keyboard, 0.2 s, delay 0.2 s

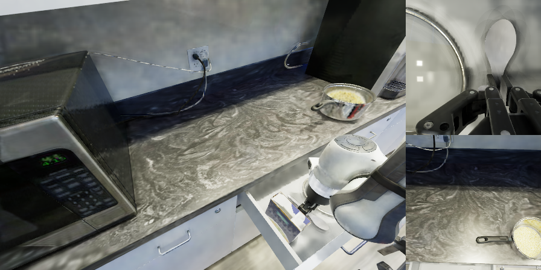R 321 623 257, 2 100 0, -86 1 -51, 12. Camera 464, -6 66 75, 100 9 0

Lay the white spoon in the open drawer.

> x12
